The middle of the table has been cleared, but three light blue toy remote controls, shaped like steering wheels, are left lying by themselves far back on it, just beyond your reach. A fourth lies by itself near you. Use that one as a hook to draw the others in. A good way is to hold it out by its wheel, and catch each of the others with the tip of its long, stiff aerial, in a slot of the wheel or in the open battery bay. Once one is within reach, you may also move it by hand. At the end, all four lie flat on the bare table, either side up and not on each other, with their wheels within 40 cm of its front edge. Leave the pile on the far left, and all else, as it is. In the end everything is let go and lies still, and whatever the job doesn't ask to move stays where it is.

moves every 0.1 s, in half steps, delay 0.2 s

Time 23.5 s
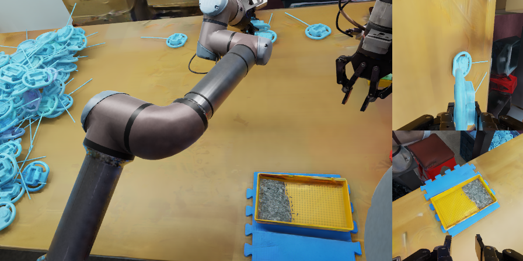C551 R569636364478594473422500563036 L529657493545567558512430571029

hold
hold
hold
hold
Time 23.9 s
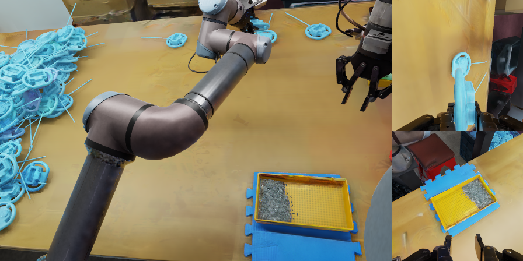C551 R569637364478594473422500563036 L529657494545567558512430571029

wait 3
L502506502
L501514506
L502524514
L503532520
L503532520
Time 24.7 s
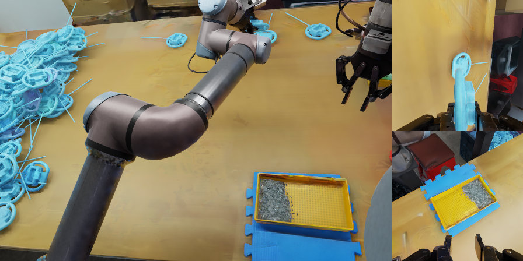C551 R569637364478594473422500563036 L529659494545567558513430571028

L503530518
L502522512
L501514508
L502506498496500501490
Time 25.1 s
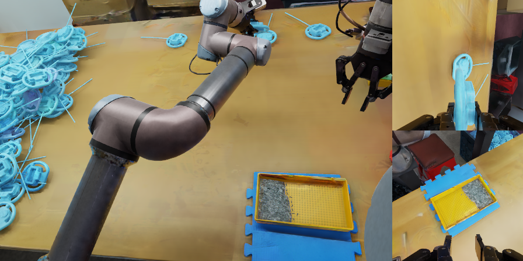C551 R569636364478594473422500563036 L529662496545567558512430571028

L502502489494500501490
L493496481490504502490
L481490473486506502490
L460482466485510505490
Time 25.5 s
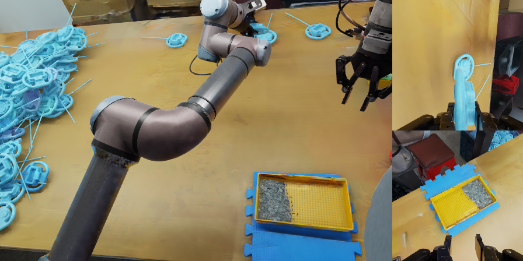C551 R569636364478594473422500563036 L529664496545569557513432572028

L439476463483514505490
L423478452485518505490
L411480441487522504490
L393484418488526502490
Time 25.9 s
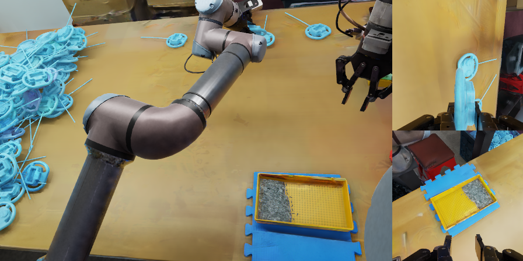C551 R569636364478594473422500563036 L524663492546573550518437576028

L380488396492530501490
L366490376494534501490
L356490363496538501490
L351492354496540501490
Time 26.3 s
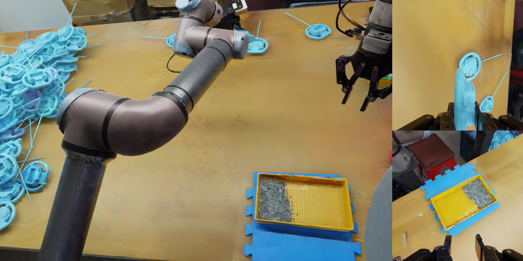C551 R569636364478594473422500563036 L511661482551576541527441576027

L348492350496540501490
L354492347496536503490
L357492345496530503490
L367492339494520503490
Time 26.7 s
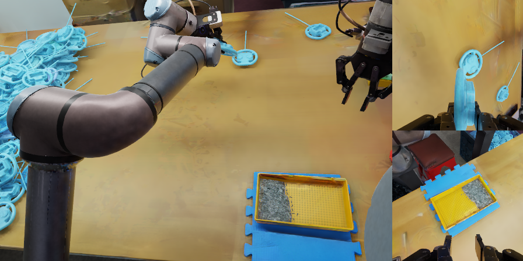C551 R569636364478594473422500563036 L493661465556577531540442572027

L374490336494514503490
L382490333494508503490
L386490332494504503490
L388490332495502505490
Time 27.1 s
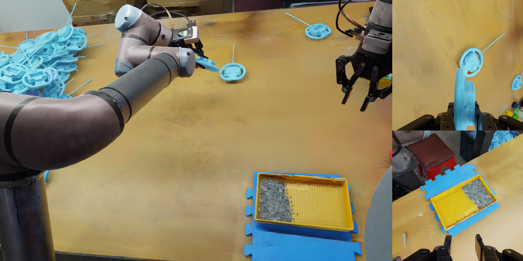C551 R569636364478594473422500563036 L477660446557578524546445569027

L388490332495500505490
L388492334495500505490
L388492334495500505490
L388492332492500503490
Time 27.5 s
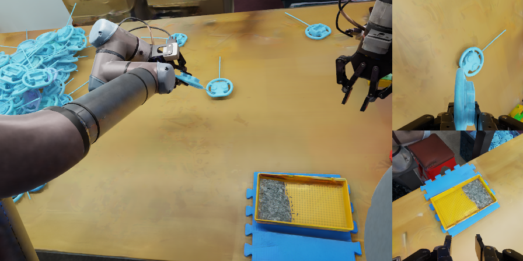C551 R569636364478594473422500563036 L463659426556580522548447570027

L388492332492500503490
L388494332492500503490
L388494332493500505490
L390494332493500505490
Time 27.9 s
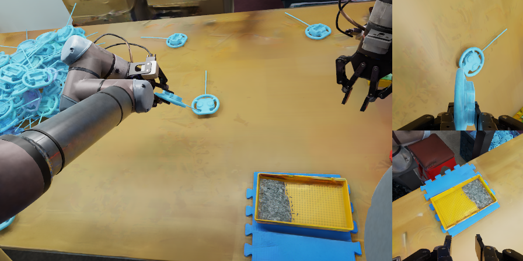C551 R569636364478594473422500563036 L450658407555581519549450572027

L390494333493500505490
L390494333495500505490
L390494333495500505490
L395496341495500505490
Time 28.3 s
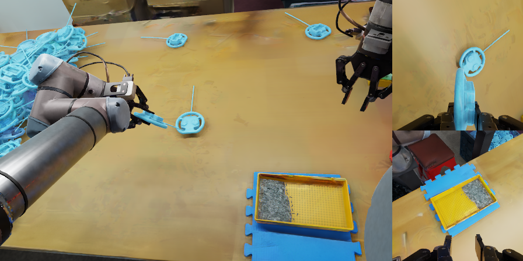C551 R569636364478594473422500563036 L436658387553583517550454573027

L400496348494500503490
L414498368494500503490
L427498386
L443498414
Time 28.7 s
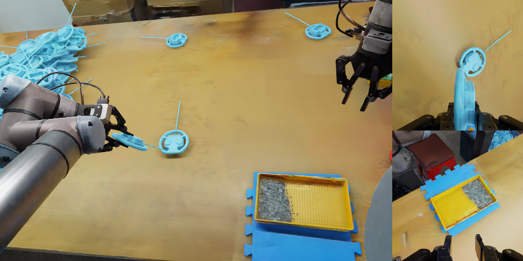C551 R569636364478594473422500563036 L423657368551584515551456574027

L459498436
L475498459
L486500474
L492500485
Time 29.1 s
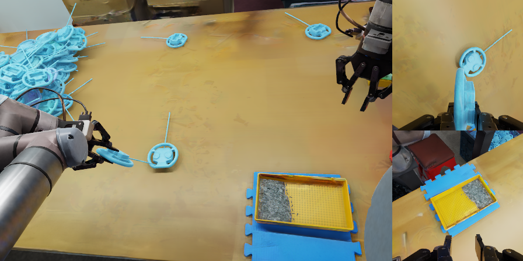C551 R569636364478594473422500563036 L417657358551585514551457575027

L497500492
L497500496
hold
hold
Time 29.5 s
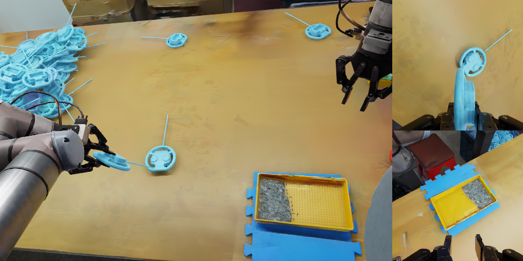C551 R569636364478594473422500563036 L416657357551585514551457575027

hold
L499488496
L499478496
L494452491
L490428487
L488416490
L489410494500498500490
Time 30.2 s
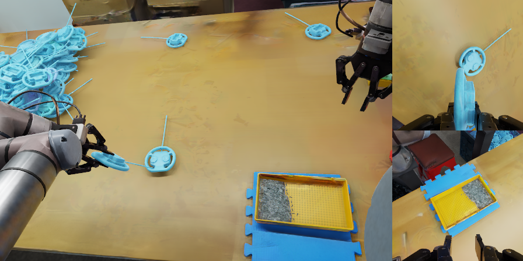C551 R569636364478594473422500563036 L415654355551585514551458575027

L497428521502494500490
L506448548504490499490
L518474588506484499490
L528492623508480499490
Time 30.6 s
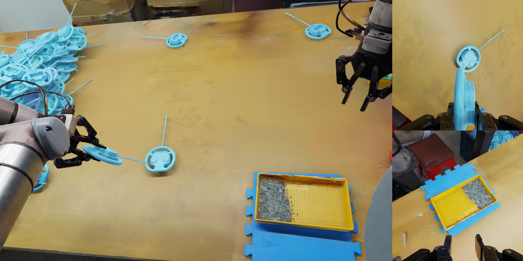C551 R569636364478594473422500563036 L414644356551585515550457575027

L535504652510476498490
L542512671510474498490
L546514683512472498490
L549518689512472498490
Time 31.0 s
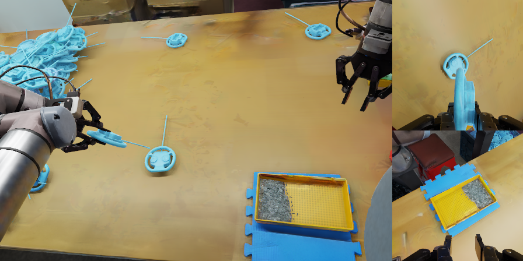C551 R569636364478594473422500563036 L417643370550584522543455578027

L551518692512472498490
L552520694512472498490
L554520696512470496490
L554520696513470496490
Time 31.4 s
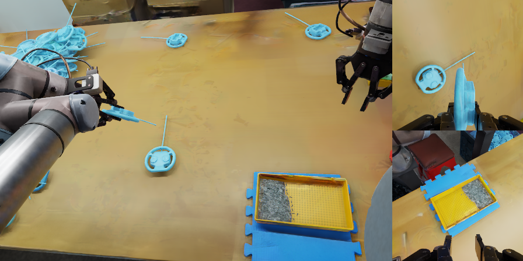C551 R569636364478594473422500563036 L423645393547583531533451580027

L554520698513470496490
L557520699513470496490
L557520699512470498490
L559522701512470498490
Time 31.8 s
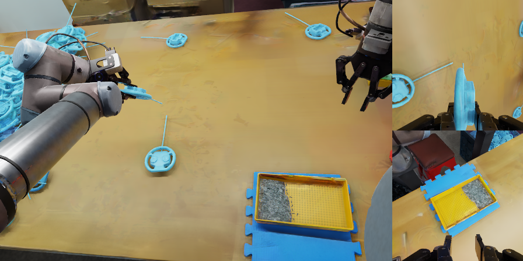C551 R569636364478594473422500563036 L429648416544580541522446581027

L559522701512470498490
L559522703512470496490
L559524703513472496490
L562524705513472496490
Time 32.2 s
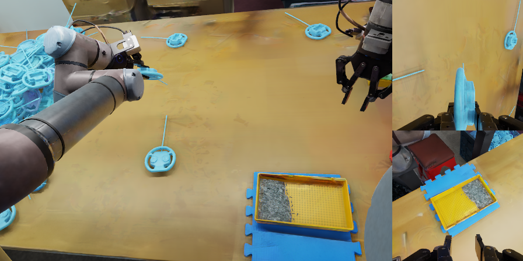C551 R569636364478594473422500563036 L436650440539578550512442581027

L562524705513472496490
L561524703512472498490
L557522689512472498490
L553522676510474498490
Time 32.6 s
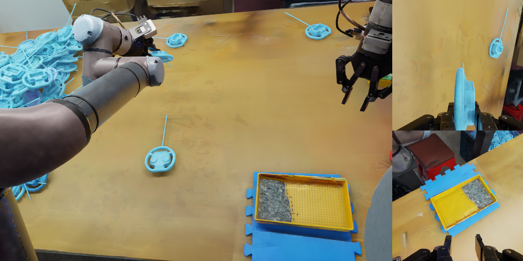C551 R569636364478594473422500563036 L443653465533574558502438578027

L547518650510478498490
L539516629508482497490
L530514596506486497490
L524512573504490499490
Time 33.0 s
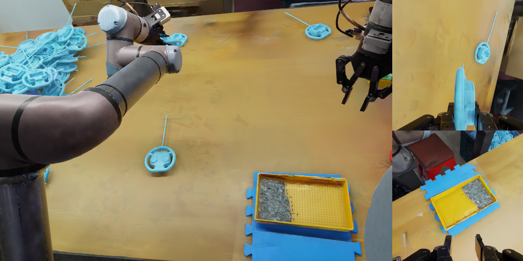C551 R569636364478594473422500563036 L449655485527571565493434575027

L516508546502494500490
L511506529
L507504515
L505504507
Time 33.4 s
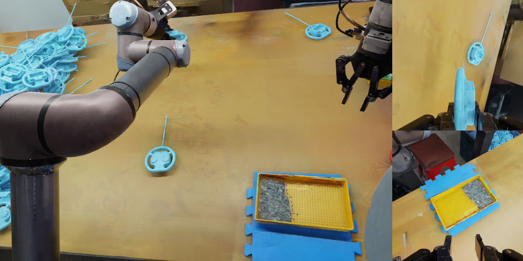C551 R569636364478594473422500563036 L451656493525570567490433574027

L505504503
L503504504
L502504502
hold
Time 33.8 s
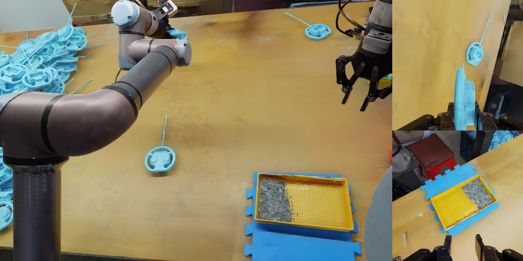C551 R569636364478594473422500563036 L451656494525570567490433574027

hold
hold
hold
hold
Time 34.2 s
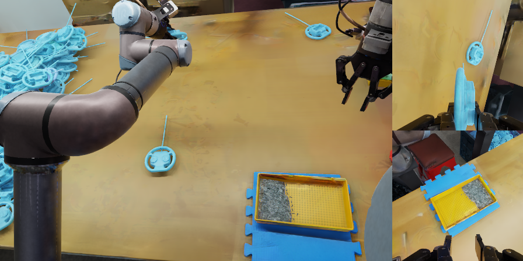C551 R569636364478594473422500563036 L451657494525570567490433574027

L500500510
L499500518
L495504545
L493508568
L491510581
L491512584
L493510572
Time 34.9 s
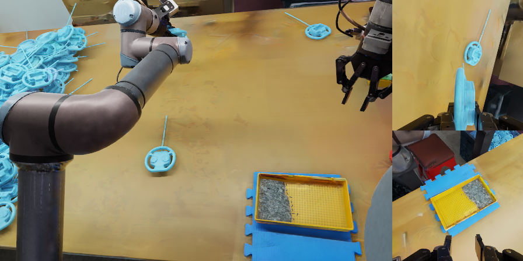C551 R569636364478594473422500563036 L451657500525570567490433574027

L493508556
L496506537
L495504521
L498502511
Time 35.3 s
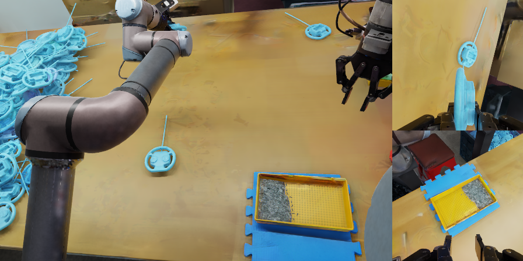C551 R569636364478594473422500563036 L451658508525570567490433574027

L497502505
hold
hold
hold
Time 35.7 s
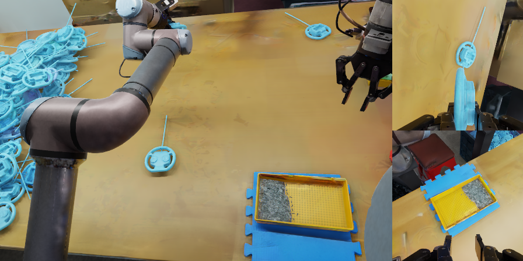C551 R569636364478594473422500563036 L450658510525570567490433574027

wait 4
L501506504
L499512508
L498524514
L499532518
L498540523
L498542525
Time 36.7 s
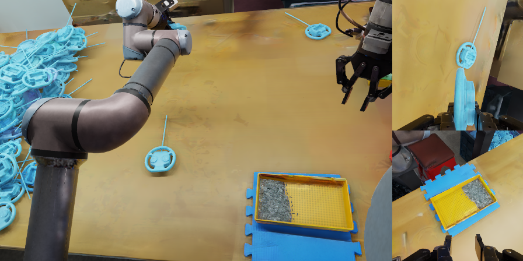C551 R569636364478594473422500563036 L450660511525570567490433574027

L498538523
L497532519
L498522512
L499514508
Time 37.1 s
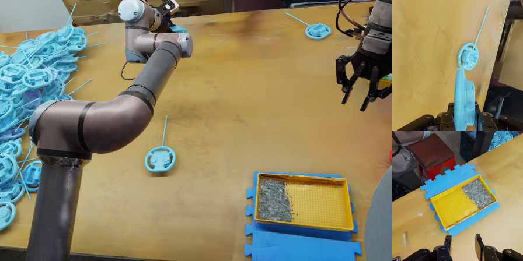C551 R569636364478594473422500563036 L450665514525570567490433574027

L493504497498502500490
L488498488494504501490
L475490470490508500490
L464482453486510498490
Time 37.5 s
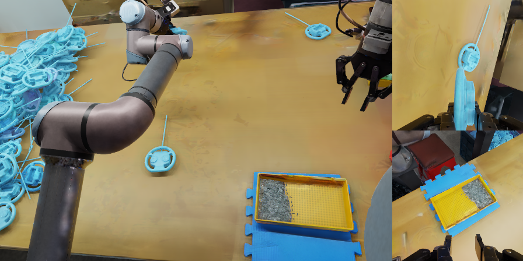C551 R569636364478594473422500563036 L449667514525571566490434574027

L456474438484514499490
L450476429484516499490
L441478408484520499490
L434480391486524498490
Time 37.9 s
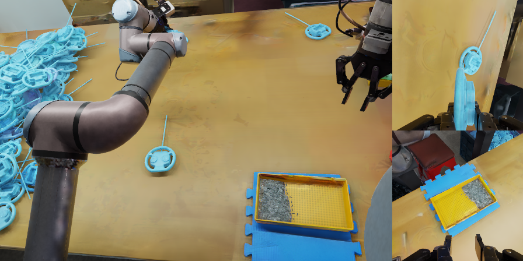C551 R569636364478594473422500563036 L445666509528574560494439579027

L421484365490530500490
L412486346492534499490
L404490331494538501490
L400490322496540501490
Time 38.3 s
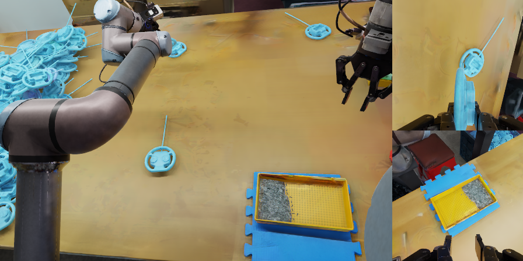C551 R569636364478594473422500563036 L436664495535578552502444582028

L399490318496540501490
L401492313496538501490
L411492312496530501490
L419490311496522501490
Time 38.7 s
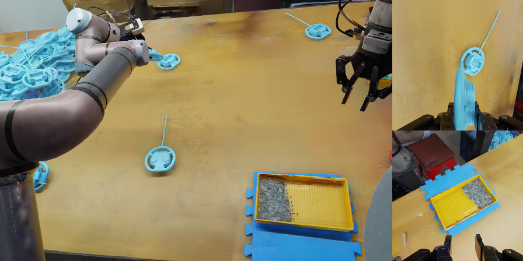C551 R569636364478594473422500563036 L424664474542579544516445582028

L428490309494514501490
L434490308494508501490
L438490307494504501490
L442492305494502501490
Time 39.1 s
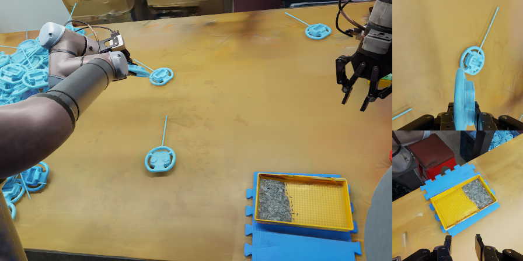C551 R569636364478594473422500563036 L414663451546580538524447582028

L442492307
L444492306494500501490
L444492306
L444492306494500503490
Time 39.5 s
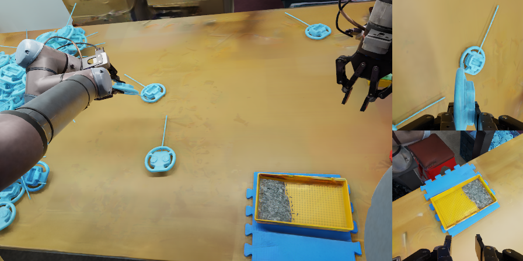C551 R569636364478594473422500563036 L407662428546581536525450583028

L444494306494500503490
L444494306492500503490
L444494306492500503490
L445494308492500501490
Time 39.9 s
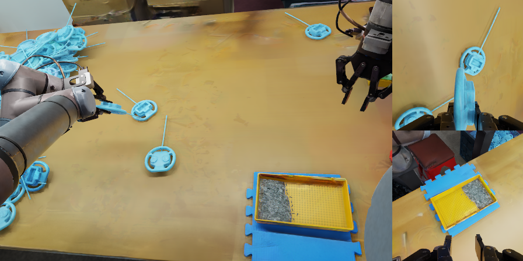C551 R569636364478594473422500563036 L400661405545583534525452584027

L445494308494500501490
L445494308494500501490
L448496318
L450496328494500501490
